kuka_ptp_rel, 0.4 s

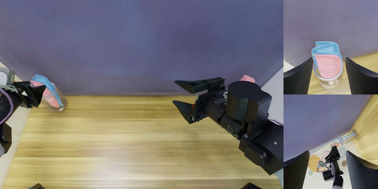R joints 31 54 46 -15 2 102, 281 -108 278, 80 44 -40, -44 -1 -90, 65. L joints 27 69 30 29 41 9, 363 375 200, 96 -24 -13, -25 -97 -5, 58. Camera 1 3 717, 53 0 -85, 0 -100 0

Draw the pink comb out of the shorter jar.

R: GRIP(63.8)
L: PTP_REL {A1 0.04, A2 0.03, A3 0.13, A4 -0.11, A5 0.06, A6 0.01}
L: GRIP(57.3)
